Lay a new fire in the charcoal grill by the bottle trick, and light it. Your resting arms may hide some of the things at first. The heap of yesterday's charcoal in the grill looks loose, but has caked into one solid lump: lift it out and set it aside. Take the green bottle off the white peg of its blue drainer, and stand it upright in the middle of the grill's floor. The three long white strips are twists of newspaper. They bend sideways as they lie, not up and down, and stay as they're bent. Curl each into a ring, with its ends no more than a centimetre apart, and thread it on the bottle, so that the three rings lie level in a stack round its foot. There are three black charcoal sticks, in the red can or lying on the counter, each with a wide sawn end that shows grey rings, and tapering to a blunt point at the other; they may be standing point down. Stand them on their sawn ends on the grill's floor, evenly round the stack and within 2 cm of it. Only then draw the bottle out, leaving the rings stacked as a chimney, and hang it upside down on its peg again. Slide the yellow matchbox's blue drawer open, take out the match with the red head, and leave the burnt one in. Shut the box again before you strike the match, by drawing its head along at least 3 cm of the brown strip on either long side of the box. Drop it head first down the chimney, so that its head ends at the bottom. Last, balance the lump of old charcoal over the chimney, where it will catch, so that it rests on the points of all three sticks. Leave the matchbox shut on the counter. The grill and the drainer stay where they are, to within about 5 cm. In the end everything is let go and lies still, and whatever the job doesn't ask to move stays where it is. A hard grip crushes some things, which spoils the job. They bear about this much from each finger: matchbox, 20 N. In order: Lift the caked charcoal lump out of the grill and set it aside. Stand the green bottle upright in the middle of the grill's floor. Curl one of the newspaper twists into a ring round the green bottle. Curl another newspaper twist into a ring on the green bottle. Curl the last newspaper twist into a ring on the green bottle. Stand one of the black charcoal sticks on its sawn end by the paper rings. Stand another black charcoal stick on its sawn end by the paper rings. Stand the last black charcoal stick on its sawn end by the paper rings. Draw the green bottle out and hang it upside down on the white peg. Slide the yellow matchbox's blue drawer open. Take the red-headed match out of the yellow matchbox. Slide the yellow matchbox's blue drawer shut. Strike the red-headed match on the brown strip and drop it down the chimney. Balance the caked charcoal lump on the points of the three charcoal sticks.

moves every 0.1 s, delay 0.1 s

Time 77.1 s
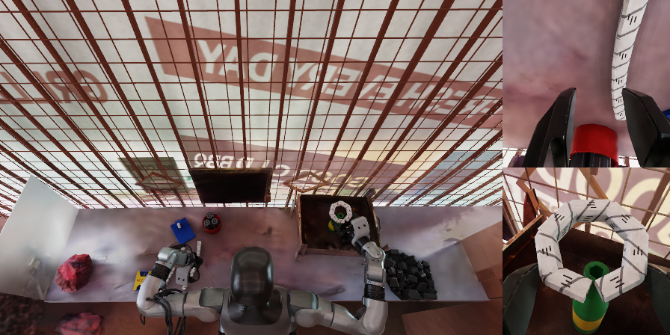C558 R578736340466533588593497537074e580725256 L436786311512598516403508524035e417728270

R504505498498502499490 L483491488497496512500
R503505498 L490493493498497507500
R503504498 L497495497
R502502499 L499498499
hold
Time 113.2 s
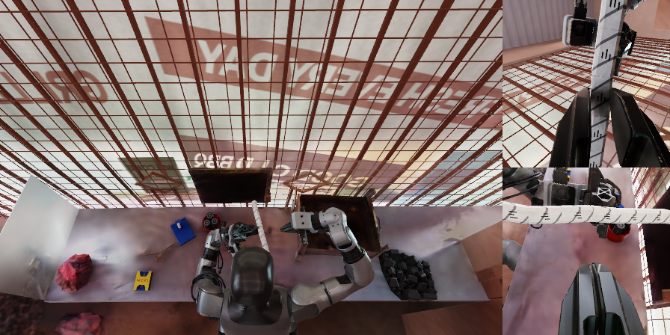C558 R519714320417556498490490599000e575712287 L505719322579440486561579508014e453764297

Re500495495 L512489490518508500490
Re500495495 L508494493512505500490
L505498495506503501490
L503500497503501501490
L503498497503501500490
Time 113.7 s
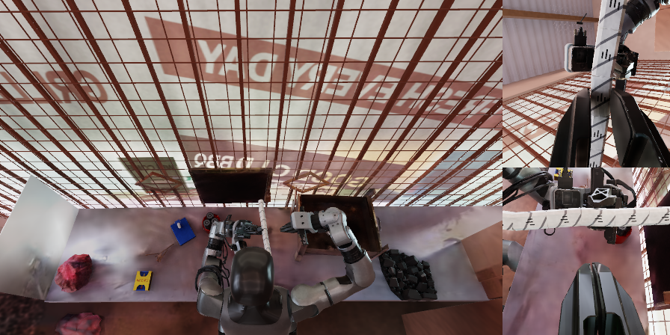C558 R519714320417556497490490599000e575711286 L507717320578442475562578513014e456761303

L503498497
L503497497
L502498498
L501499498
L501499498
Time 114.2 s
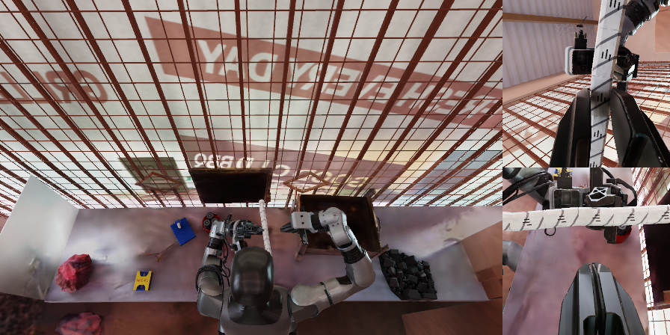C558 R519714320417556497490490599000e575711286 L507717320578443473562577514014e457760303

hold
hold
hold
hold
R495496508499500502500 L506506490
R490491517499500503500 L512511479
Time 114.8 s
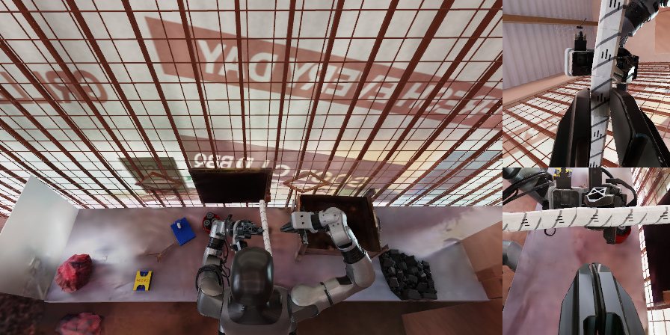C558 R518713321416554496489489599000e574711289 L509717318577442473563577514014e458763300

R488490524499501504500 L516516472
R490491527498502503500 L517515470
R488497523498502502500 L520509475
R486501519499502501500 L523504480e510508487
R492511512 L515493488e501502497
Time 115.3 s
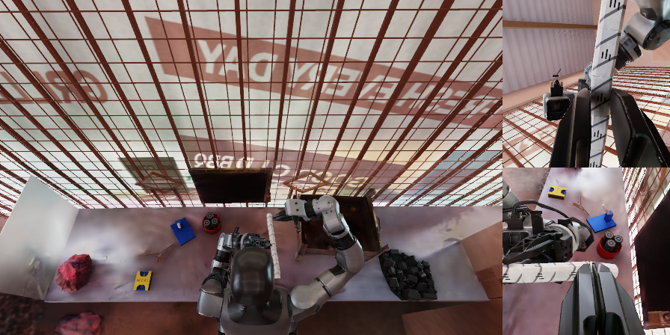C558 R512709329413549495489491599000e570711296 L516721308577442473563576514014e462768294

R498516508 L506486492
R506520503e508505491 L494478497
R509519499e510505487 L485473498498502498490
R510518493 L482474504498502498490
R508518490 L483476508498502498490
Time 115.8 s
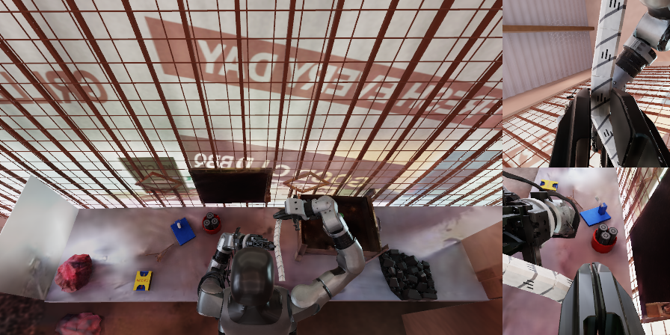C558 R515718332413550498493491599000e572713294 L515714306579445472560578517014e459766297

R506512486 L485480513497501498490
R504507484 L487484518497500498490
R500503483 L491489521497500498490
R498500483 L493493521497500499490
R502493485 L488504517497501498490
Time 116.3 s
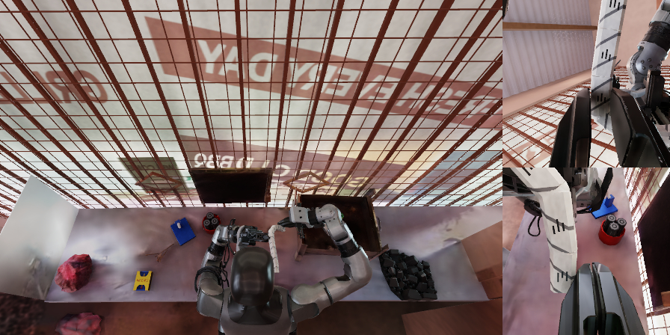C558 R518722326413550498493491599000e576714287 L511708313579445472560578516014e456761302

R507487487 L483512514
R503483483 L489517521
R496482478 L499519527
R491483474 L507522530
R489483473 L509525532
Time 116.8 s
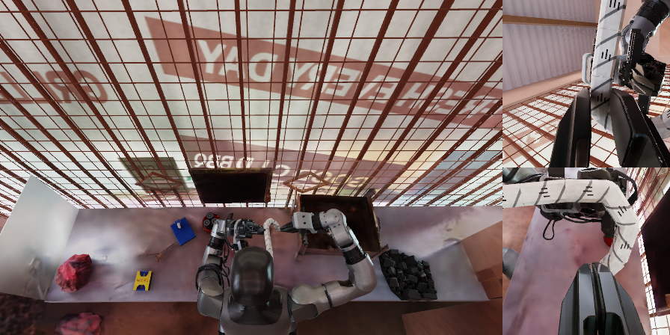C558 R518715318413550498491490599000e577710281 L510714322576441472564576514014e458757306

R490484474 L508526532
R490484474 L510529532499498504490
R488495481 L515517524499498505490
R485506488 L519502515499499503490
R490516496 L510486507
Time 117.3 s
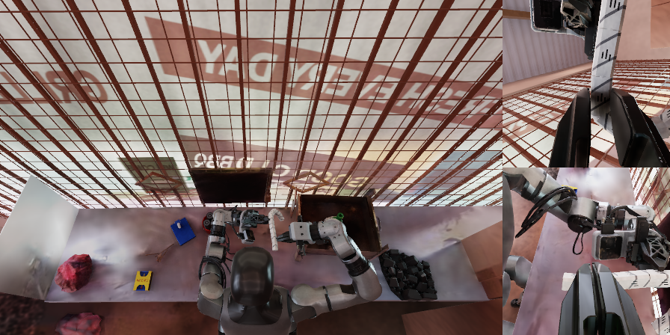C558 R514712310413550497491490599000e577707276 L516719332578444472561578514014e461750312

R497520499 L502479503e496490505
R505520502 L489474497e487495502
R508519503 L484471493
R509516507 L484472486499502496490
R508514511 L484474484499501496490
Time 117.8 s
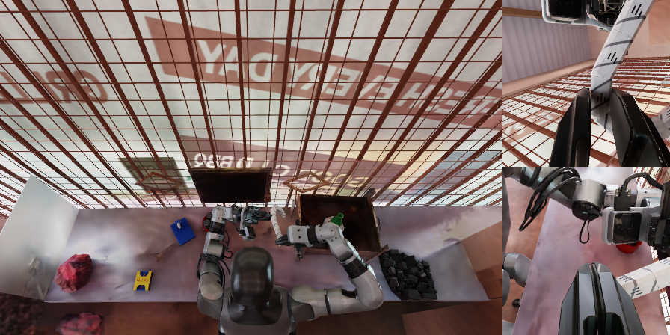C558 R515719311413549496491491599000e577706273 L513712331580446474559580515014e458748312

R508511515 L487480481499501496490
R508510517 L490483479499502497490
R506507516 L493487480499502497490
R504505515 L495491482499502497490
R507501509499502502500 L491497489499501497490
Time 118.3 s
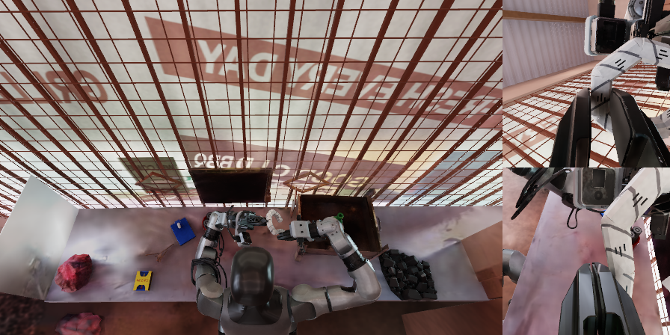C558 R517722316413548494488491599000e578710277 L510708325580445477559579515014e452751309

R510499507499502505500 L486500490501503497490
R512496506500502506500 L483501490502505497490
R506493503501500506500 L486500493502503497490
R503495501500499511540 L491499499
R500496501499498517540 L493497499e493499498
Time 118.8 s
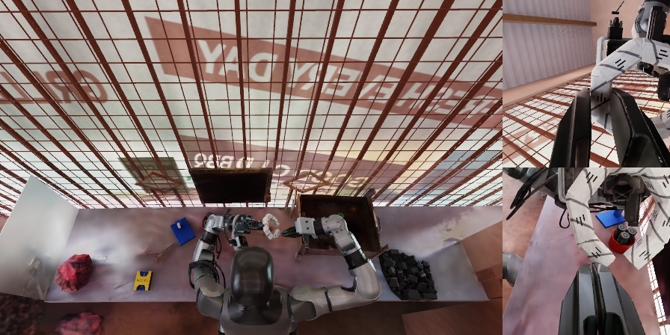C558 R521721319408539495491491599020e578712277 L507709321578444473561578515014e449753307

R499495503499497522540 L495498497e493499498
R498493503500497523540 L498500497
R499494503500497524539 L500501497
R499494502500497523524 L500501497
R499494502500497523509 L499501497
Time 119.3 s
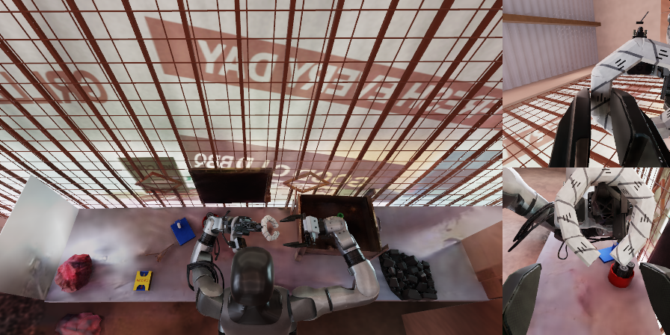C558 R521720320401505491490490599080e579719279 L506709319577443472562577514015e448753306

R499495502500497523500 L499501497
R500495502499497523500 L500501498
R500495502499497523500 L500501498
R500497501499498514500
R500498500500499506500
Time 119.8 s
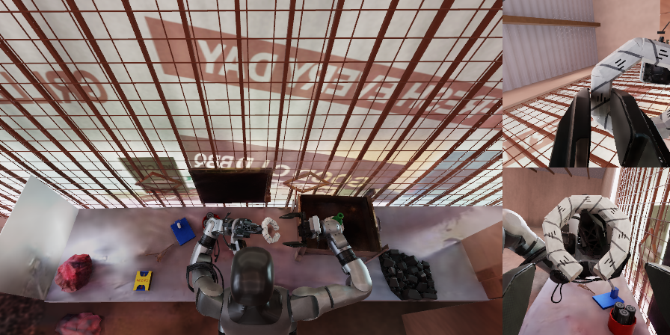C558 R520719322404476488490489599081e578728282 L507709318578443472562577515015e447754305

R500499498 L499500501
R500499498 L499501502
R500499498 L498500501
R500499498 L498500501
R500499498
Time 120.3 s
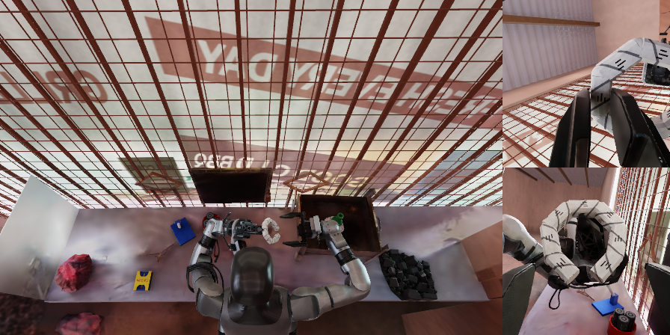C558 R521719322404476488490489599081e578729282 L507710318578443473561578515015e447755305

hold
hold
hold
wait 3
R492506499500499496500
R484511499501498492500
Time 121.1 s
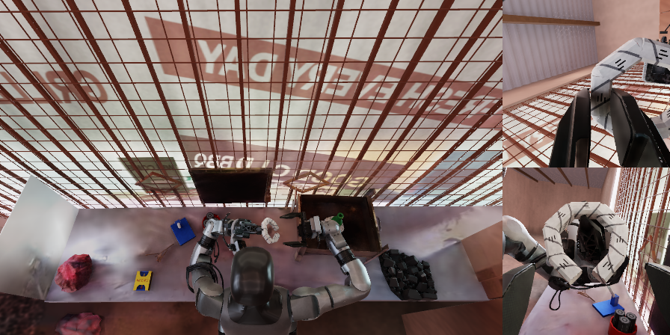C558 R520719322404476487490489599081e578729283 L507710318578443473561578515015e447755305

R485512499501498492460
R491509499500499495460
R497505500499500498460
R498503500499500499475
R498503500499500499487
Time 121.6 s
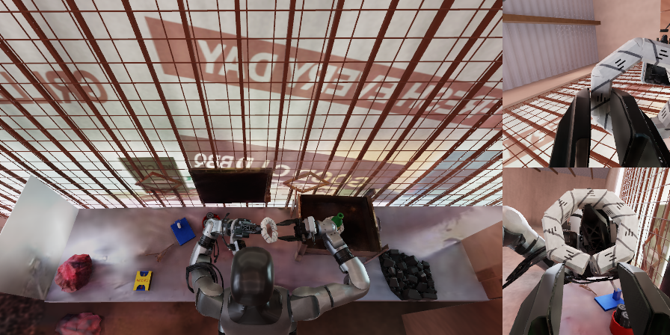C558 R517721321403481486488489599030e578729283 L506709318577443473562577515014e447755304

R498503500500500498495 L503501500
R498503500 L502501500
R499502500 L502501499
R499502499 L502500499
R501504500
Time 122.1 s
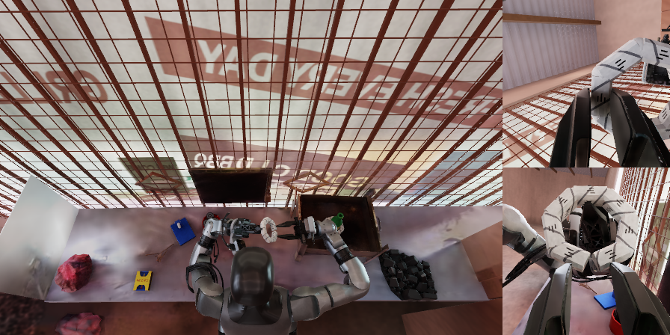C558 R517721321403482486488489599027e578729283 L506710318578443474562577515014e447755305

R503506500
R503506500500500500540
R502504500499500500540
R501501500500500501540
R501500500500500501523
R502499500500500501511
